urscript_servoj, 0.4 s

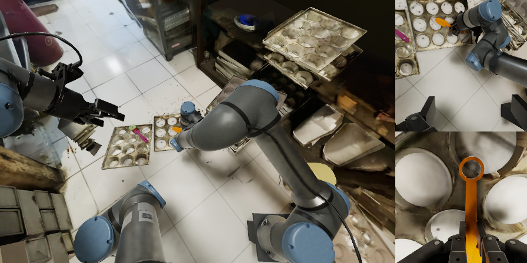R joints -44 -151 -91 -21 93 -204, 567 113 26, 5 13 -99, -93 36 0, 15. L joints -47 -59 -115 -105 66 42, 331 284 561, 17 -40 -90, 0 -91 41, 88. Camera 76 1 1005, 45 2 -89, 3 -100 -1
servoj([-0.7723, -2.6336, -1.5858, -0.3672, 1.6208, -3.5614]) # right
rq_move(213) # right
servoj([-0.8167, -1.0283, -2.0097, -1.8364, 1.1565, 0.7379]) # left
rq_move(0) # left

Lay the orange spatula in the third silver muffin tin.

servoj([-0.7723, -2.6339, -1.5840, -0.3653, 1.6208, -3.5613]) # right
rq_move(154) # right
